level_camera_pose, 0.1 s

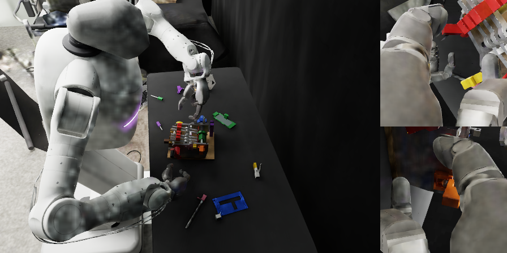R -58 967 668, -13 39 91, -76 -63 16, 35, tips -49 -73 198, -45 -117 199, -24 -78 97, -5 -82 91, 16 -87 80. L -19 867 908, -63 72 -28, 77 55 -33, 47, tips -50 67 199, -48 123 199, -25 77 99, -5 79 94, 14 83 85. Camera 1058, 0 73 69, 100 0 0
R485742417487539591424437516035t500500500i500500500m500500500r500500500l500500500 L495717477437572472577555467047t500500500i500500500m500500500r500500500l500500500

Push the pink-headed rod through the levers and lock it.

R487743414487546588423440520038t500499500 L495717477437573472577554467049t500501500i500499500
